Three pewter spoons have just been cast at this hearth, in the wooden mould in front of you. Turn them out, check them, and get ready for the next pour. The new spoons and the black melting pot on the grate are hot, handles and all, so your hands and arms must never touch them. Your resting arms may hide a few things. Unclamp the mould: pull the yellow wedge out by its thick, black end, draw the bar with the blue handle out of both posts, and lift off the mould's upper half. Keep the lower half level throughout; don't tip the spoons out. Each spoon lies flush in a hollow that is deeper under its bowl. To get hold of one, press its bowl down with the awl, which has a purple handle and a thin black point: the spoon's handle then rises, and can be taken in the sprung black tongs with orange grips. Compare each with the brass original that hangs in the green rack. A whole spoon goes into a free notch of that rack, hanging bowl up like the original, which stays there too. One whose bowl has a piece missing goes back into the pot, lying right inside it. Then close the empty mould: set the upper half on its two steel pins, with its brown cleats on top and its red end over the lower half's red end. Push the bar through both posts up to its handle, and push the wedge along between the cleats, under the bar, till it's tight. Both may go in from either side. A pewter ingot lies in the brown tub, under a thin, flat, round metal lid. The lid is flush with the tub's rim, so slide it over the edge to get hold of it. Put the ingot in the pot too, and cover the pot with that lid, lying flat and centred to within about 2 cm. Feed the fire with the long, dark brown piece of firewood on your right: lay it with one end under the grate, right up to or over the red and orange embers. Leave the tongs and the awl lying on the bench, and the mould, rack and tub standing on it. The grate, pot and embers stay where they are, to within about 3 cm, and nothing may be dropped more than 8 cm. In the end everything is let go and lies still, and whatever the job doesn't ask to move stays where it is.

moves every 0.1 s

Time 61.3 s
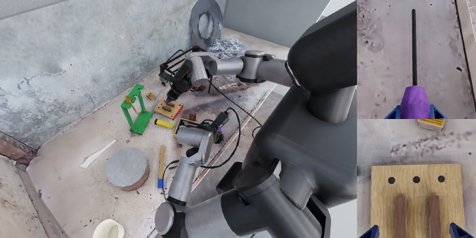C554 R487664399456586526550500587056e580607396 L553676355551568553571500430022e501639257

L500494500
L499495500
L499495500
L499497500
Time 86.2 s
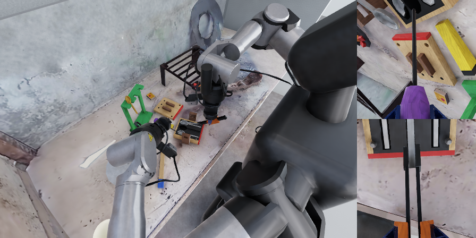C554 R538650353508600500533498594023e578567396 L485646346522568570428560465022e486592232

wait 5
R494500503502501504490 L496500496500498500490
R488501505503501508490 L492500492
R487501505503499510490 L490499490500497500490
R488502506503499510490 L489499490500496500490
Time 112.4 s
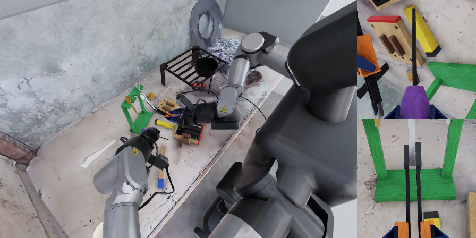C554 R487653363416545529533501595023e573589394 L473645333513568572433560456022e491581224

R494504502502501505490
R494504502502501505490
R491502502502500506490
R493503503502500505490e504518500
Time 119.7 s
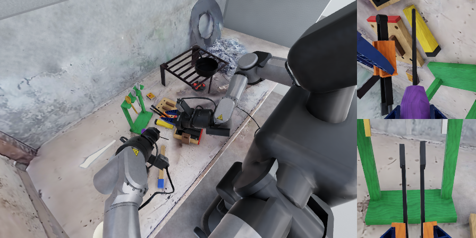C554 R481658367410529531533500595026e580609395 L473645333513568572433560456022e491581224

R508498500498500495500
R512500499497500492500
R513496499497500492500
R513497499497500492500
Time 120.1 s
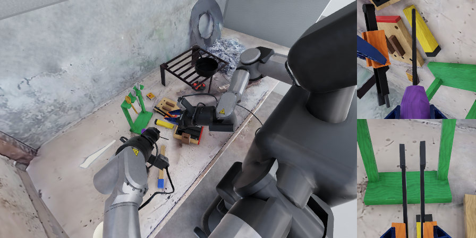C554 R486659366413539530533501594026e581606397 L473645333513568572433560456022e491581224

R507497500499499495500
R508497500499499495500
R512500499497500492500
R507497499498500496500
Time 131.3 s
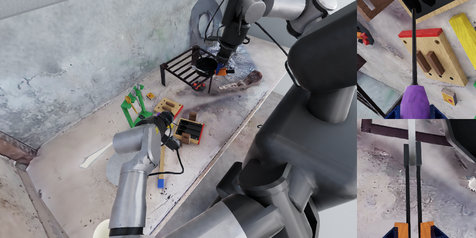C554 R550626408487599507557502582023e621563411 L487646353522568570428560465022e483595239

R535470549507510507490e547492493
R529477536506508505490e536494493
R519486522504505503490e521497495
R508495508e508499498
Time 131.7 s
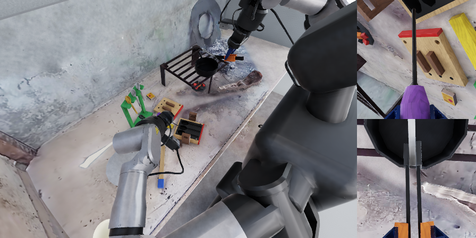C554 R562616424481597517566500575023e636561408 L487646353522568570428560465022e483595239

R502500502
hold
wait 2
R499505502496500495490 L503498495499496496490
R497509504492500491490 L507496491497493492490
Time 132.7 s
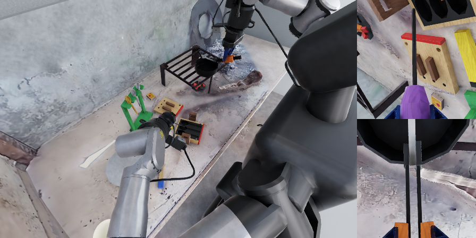C554 R561620426496600504566499575023e622563410 L491644349522568570441567454022e484590234

R496506501494500494490e478494498 L506500492498495494490
R497508505492500491490 L507499489498492491490
R497506502494501493490 L505499492498495495490
R497506501497501497490 L505500492498495494490
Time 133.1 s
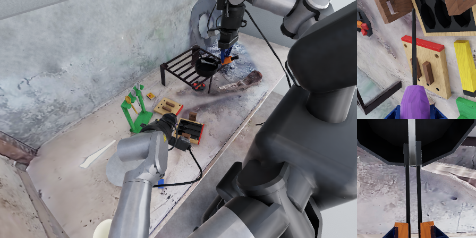C554 R560623427505600496566499575023e614562410 L493643346522567571452571448022e486587231

R498507501498500498490e490495497 L508499490497492491490
R499507500e493492496 L505501491497494494490
R500505501 L505501491498494494490
R499506500 L507500489497491491490
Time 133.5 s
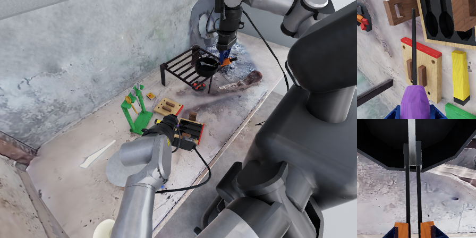C554 R560626427507600495566499575023e612561409 L495642343521567571466573441022e488582228

R499505500 L506501491497494494490
R500506500 L506501492498494493490
R500508500e499495498 L507502489497491490490
R501506500e499493497 L505503491497494493490
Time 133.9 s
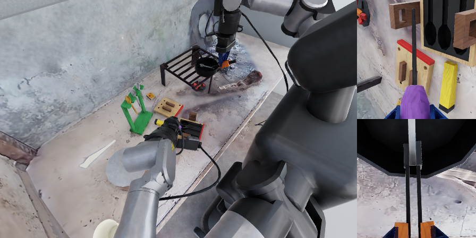C554 R560629427507600494566500575023e612561409 L498642339521567571480574436022e490578226

R502500501500500499514 L505503491497494493490
L506503488497490489490
R499499499500500500496 L504503491497493493490
R499500499500500500486 L505504490497493493490
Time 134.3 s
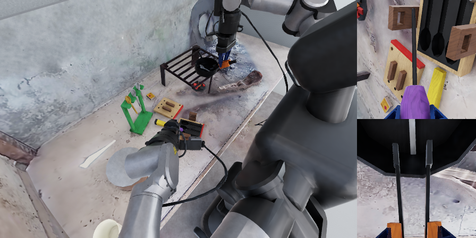C554 R560629428507600494566499575032e612560409 L499642336521567571494573432022e492574224

R499500499500500500490 L507504488497490489490
Re498493497 L504505490497493492490
R502495497e501490496 L504505491497493492490
R505488497 L506505489496489489490
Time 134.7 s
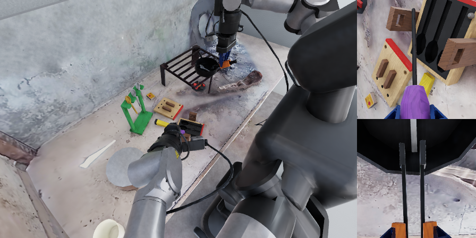C554 R560628427507600494566499575026e612558408 L502643332521567571515570430022e494569223

R503491497500500500506 L504505490497493492490
R503492496 L504506490497494493490
R505489494 L504507489496490490490
R504491496 L504506491497493493490
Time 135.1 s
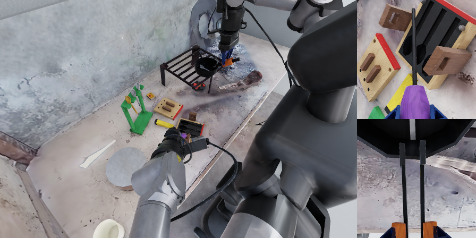C554 R562624425507600494566499575026e615556407 L503645329521567571530565430022e497565222

R504492495501500501500 L503507491498494493490
R506491493502500502500 L504508489497491491490
R504492496 L503507491497494494490
R505494496502500503500 L503508492498495494490
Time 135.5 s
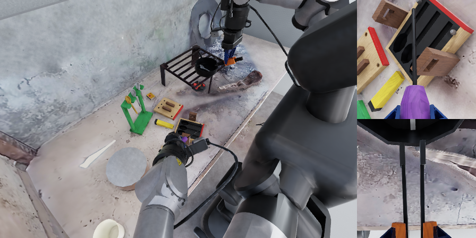C554 R564622423505600496566499575026e619554407 L505647326521567571542559432022e498563222

R507494493504500505500 L503510490497492491490
R505494495503499504500 L502507492498494494490
R506495494503499503500 L502507493498494494490
R508495492504500504500 L502509491497492492490
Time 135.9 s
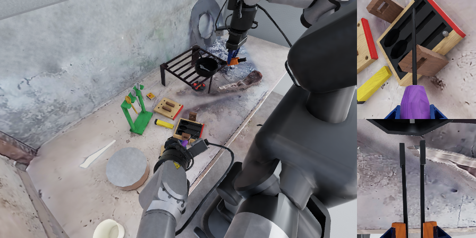C554 R567620421500600501566499575026e627554406 L505650323520567571555552435022e499562221

R506496494503500504500 L501507493498495494490
R505495495503500504500 L501509493498495494490
R508495493504500505500 L501511492498492492490
R505496495503499503500 L502508494498494494490
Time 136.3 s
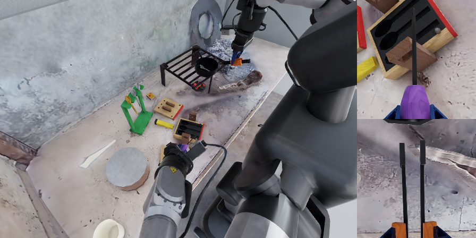C554 R570619419495600505567499574026e634553405 L506653320520567571564546438022e499562221

R506496494503499503500 L501508494498495494490
R508494492504500505500e520506498 L501511492498494493490
R506495495502500504500e514507499 L501508494498495495490
R506497494502500503500 L500508495498495495490
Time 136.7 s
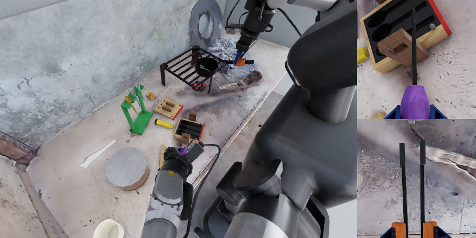C554 R572617416489599510567500575026e641555404 L506656317520568571573538443022e499563220

R509497493504500504500 L500511493498494493490
R506496495503499503500 L500509495498495495490
R502497498 L500509496498495495490
L501512494498494493490
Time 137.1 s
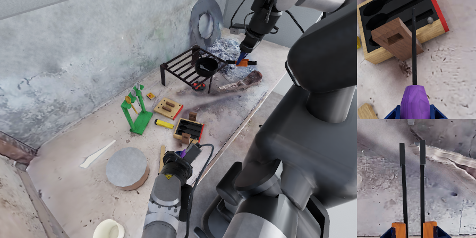C554 R574617415486598512566500575026e646556403 L506659316520568571579532447022e498565220

L501509495499496495490
L500508496499496495490
L499511495498494494490
L500509495498496495490
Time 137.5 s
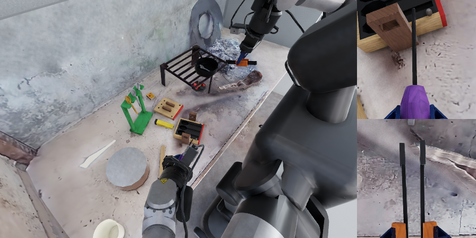C554 R574616415486598513566500575026e646556403 L506663314520568571585524453022e497567220

L500509495499496496490
L500510495499495495490
L500509496498495494490
L500508496498496495490
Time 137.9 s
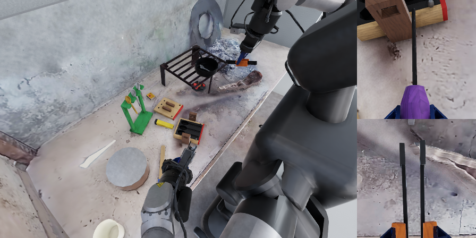C554 R574616415486598513566500575026e646555403 L505667312520568571589517458022e497569220

L501509495499496496490
L501509495499496496490
L501508496498496496490
L500507497499497496490
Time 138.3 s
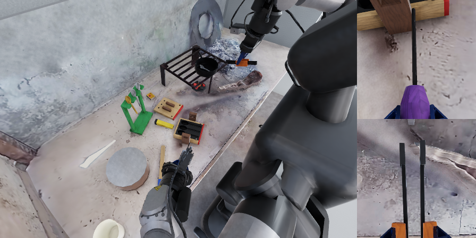C554 R574616415486598513566500575026e646555403 L505669311519568571592513463022e496570220

L500506496499498496490
L501506496499497496490
L501506497499498498490
L501506497499498497490
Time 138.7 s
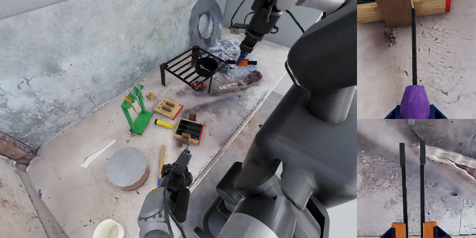C554 R574616415486598513566500575026e646555403 L505671310520568571593509466022e496571220

L501505497499498498490
L501504498
L502504498499498498490
L501504497499498497490
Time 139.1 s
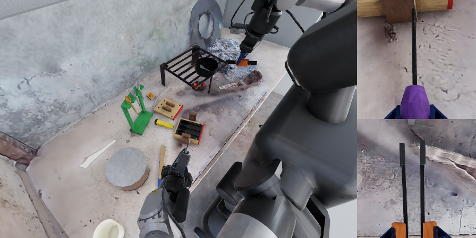C554 R574616415486598513566500575026e646555403 L505672310519568571595506468022e495572220

L501505497499498497490
L501505497
L501505497500498497490
L501505497499498497490
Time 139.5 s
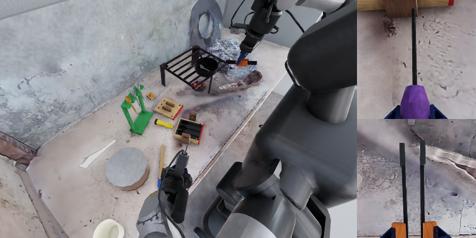C554 R574616415486598513566500575026e646555403 L505674309520568571596503471022e495573220

L501504498499498497490
L501504498
L501503499
L501501499
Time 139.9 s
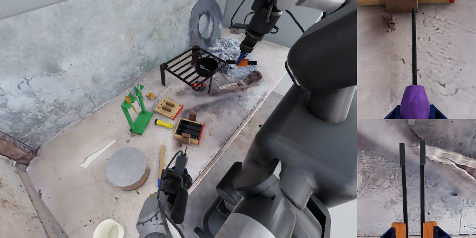C554 R574616415486598513566500575026e646555403 L505675308520568571596501472022e495574220

hold
hold
R492510499501496499500e493501503
R473534493503484498500e478504510
R455564477504469497500e461511517
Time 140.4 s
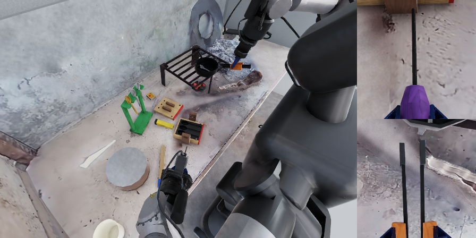C554 R566625413484598514553496585026e640557405 L505675308520568571596501472022e495574220

R451581454500461498500e453520519
R461578439495462500500e457526517
R479554450495474500500e472522511
R494524476497489499500e488511504
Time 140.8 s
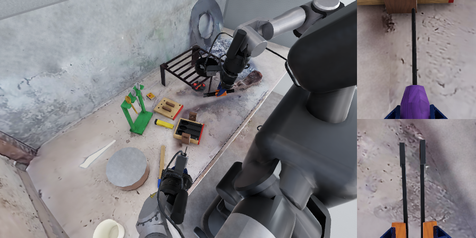C554 R552650395480598503512499599026e626564411 L505675308520568571596501472022e495574220

R498506494
hold
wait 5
R500506500500500503500 L500506500
R500512500501500505500 L500511500
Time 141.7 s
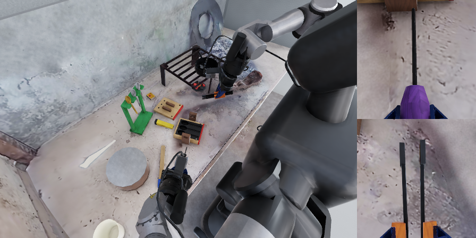C554 R551651394478597503510500599026e625565411 L505676308520568571596501472022e495575220

R504515500501501505500 L501513501
R503515499500501505500 L501513501
R503515500500500505500 L500512501
R503515500500500505500 L500511500
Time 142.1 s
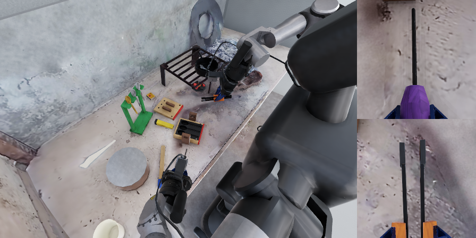C554 R551657394470595504511499599026e630567411 L505681308520568570596501472022e494579220

R503515500500501505500 L500509500
R503516500500501505500 L500507501
R503516499500500505500 L500506501
R503516499500500505500 L500507501
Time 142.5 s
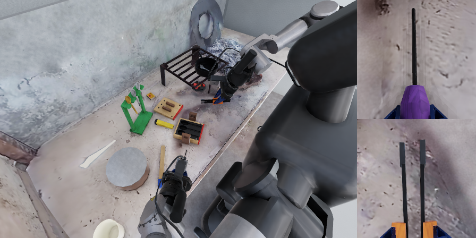C554 R551663395462592505511500599026e634570411 L505684308520568571596501472022e493582220

R503515499500500505500 L500504500500499500521
R504515499500501505500 L500501500500499500521
R504515499500501505500 L501500500500500500516
R503516499500500505500
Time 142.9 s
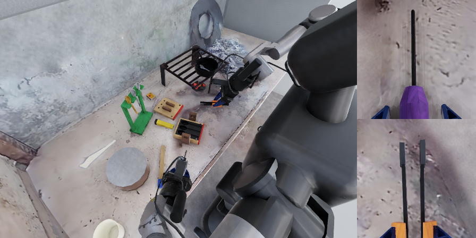C554 R550669395453588506511500599026e637573411 L505685308520568571596501472041e493583220

R503516499500500505500 L500494501
R504516499500501505500 L500488501
R504516499500501504500 L498486500
R504516499500500504500 L498486499
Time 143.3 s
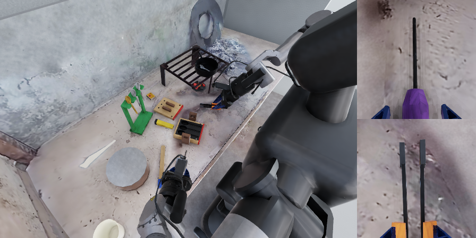C554 R550675395446584507511499599026e640577411 L504681308520568571596501472041e494579220

R502515498500500504500 L496487497501499500500
R503515499500501503500 L495488496502498500500
R502511499 L493492493504497499500
R501508499 L492494491506496498500
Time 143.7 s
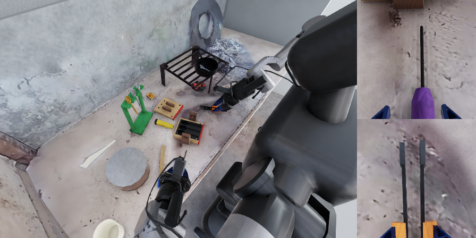C554 R551680394443582507512499599026e641581411 L502676306518564575597502475041e495575219

R499506500 L489498489505495499500
R500507500 L490500489504496499500
R500507500 L490500490504496499500
R500507499 L490500489504496499500
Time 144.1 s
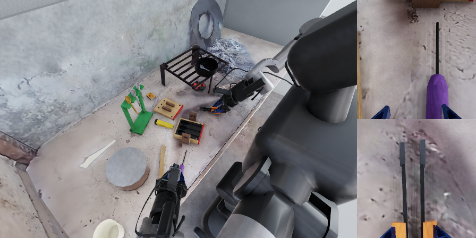C554 R551683394443582507512499599026e640584411 L498675302514558580598502481041e496575218

R500507500 L491500489505496499500
R500507500 L490500489505496499500
R500504500500500500533 L491501489504496498500
R500501500500500500533 L490501489504497499500
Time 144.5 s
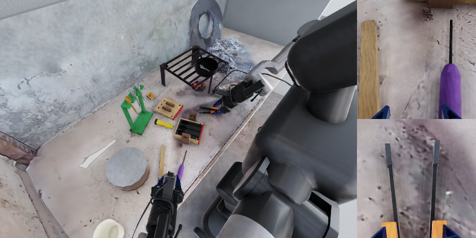C554 R551685394443582507512499599047e639585411 L493675298511552585599502486041e497576217

R500500500500500500519 L491500490505497499500
L491500490505496499500
R500494500 L491501490505496499500
R500488500 L491501490504496499500
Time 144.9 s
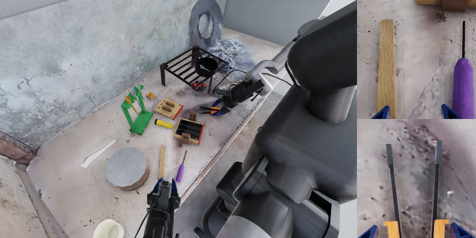C554 R551684394443582507511500599058e640584411 L489674294507545589600502491041e497579216

R500490501 L495501494502498499500
R500490502 L495501494503498499500
R500487501 L492500492505497499500
R499490502 L495501493502498500500
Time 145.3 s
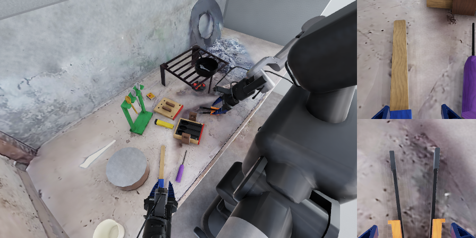C554 R551680394443582507512500599058e641581411 L486674291504541591600502495041e497582216

R499489502 L495501494502498500500
R500487501 L493499493504497499500
R499489501 L495501494503498499500
R499490502500500501506 L495501494503498499505
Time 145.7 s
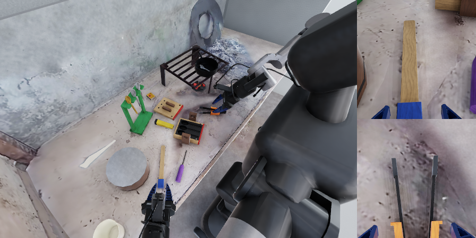C554 R551676394443582507511500599059e642579411 L484674289501537593600502498042e498584215

R501489502500500500506 L494500494503498499505
R500489502 L495501493503498499500
R499490501 L498501497
R500490501
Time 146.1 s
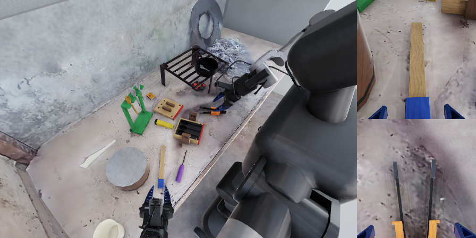C554 R551672394443582506511500599064e643576410 L482674287500533594600501500046e498586215

R500491501
R499492502
R500492501
R500492501
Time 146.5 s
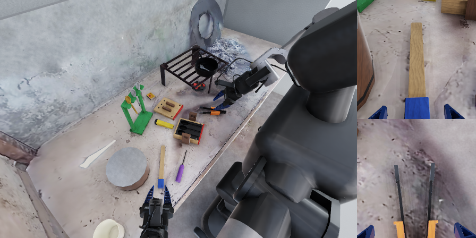C554 R551669394443582506511500599064e644574409 L482674287500533594600501500046e498586215

R500494501
R500494502
R500494501
R500495501
